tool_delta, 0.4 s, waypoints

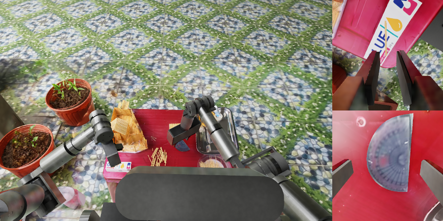R 68 947 605, -8 99 14, 86 0 52, 68. L -238 893 480, -1 100 0, 46 1 -89, 16. Camera 987, 0 76 65, 100 0 0

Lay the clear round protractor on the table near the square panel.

R485514448500501500499 L499501503500500500499
